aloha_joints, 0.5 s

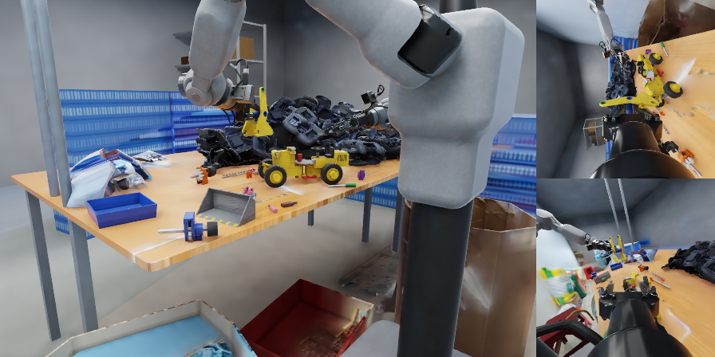R joints -44 5 -7 105 78 -2 -47, 440 -178 173, 35 90 -25, 88 -41 -24, 72. L joints 108 46 -47 -99 4 -35 -36, 528 71 244, 30 -91 -28, -9 26 -96, 18. Camera -249 853 295, 67 -71 -23, -73 -68 0
[1.879, 0.807, -0.824, -1.726, 0.075, -0.617, -0.628, 0.20, -0.761, 0.085, -0.115, 1.834, 1.361, -0.038, -0.825, 0.82]

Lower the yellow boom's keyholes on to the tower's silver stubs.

[1.950, 0.789, -0.870, -1.805, -0.097, -0.579, -0.686, 0.00, -0.553, 0.395, -0.100, 1.597, 1.288, -0.244, -1.071, 0.82]
